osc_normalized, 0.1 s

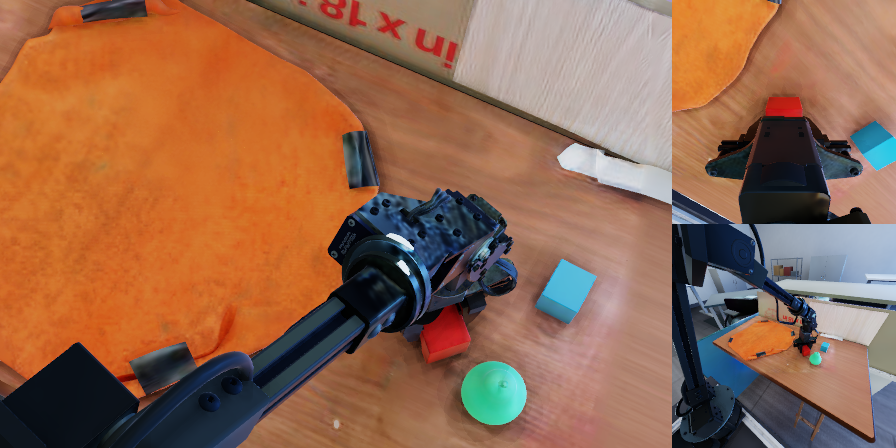R 316 -94 12, 0 0 -100, 71 -70 0, 29. Camera 99 -131 743, 31 16 -94, 45 -89 0

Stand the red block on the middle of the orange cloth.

[0.002, 0.004, 0.044, -0.002, -0.006, 0.000, 0.43]
